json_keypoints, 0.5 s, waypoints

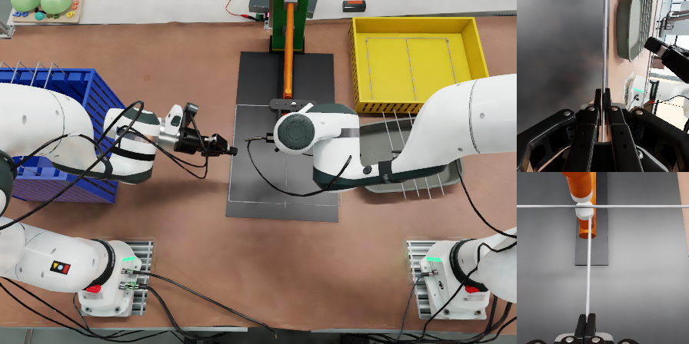R 355 -30 186, 40 -2 -92, -7 -100 0, 4. L 325 139 172, -5 -87 -48, -3 -48 87, 6. Camera -48 32 1041, 33 3 -94, 0 -100 -3
{"right": {"points": [307.3, -26.9, 296.3, 355.5, -17.8, 186.1, 353.9, -41.6, 186.0]}, "left": {"points": [330.1, 243.7, 229.7, 324.3, 132.6, 182.9, 325.0, 145.2, 160.2]}}

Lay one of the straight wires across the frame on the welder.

{"right": {"points": [327.4, -24.7, 291.8, 375.2, -15.7, 181.7, 374.2, -35.7, 181.4]}, "left": {"points": [330.2, 243.8, 229.5, 324.4, 134.1, 180.3, 324.9, 143.7, 162.8]}}
